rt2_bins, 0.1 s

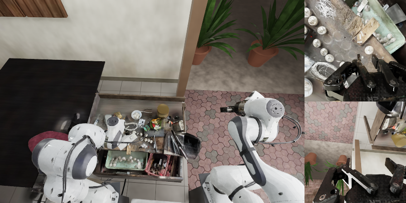R 349 -429 406, 49 1 -87, 0 100 1, 88. L 347 243 45, 0 -1 -100, -60 80 0, 35. Camera -85 38 1240, 54 -3 -84, -9 -100 -2

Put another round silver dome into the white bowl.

0 128 128 128 128 128 128 0 125 129 127 128 128 128 154
